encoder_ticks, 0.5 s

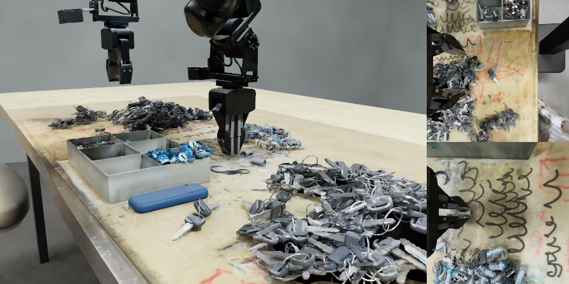R joints -78 -5 112 -71 -38 54 41, 464 -15 16, 0 0 -100, 100 8 0, 12. L joints -105 67 -128 -113 -28 -40 -57, 341 282 136, 0 -1 -100, 1 100 -1, 68. Camera 6 -637 226, 54 81 -25, 83 -55 1
1158,1993,3327,1245,1618,2658,2510,12,848,2812,597,768,1731,1589,1402,68

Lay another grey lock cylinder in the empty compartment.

1073,1880,3314,1009,1653,2641,2530,0,848,2812,597,768,1731,1589,1402,70
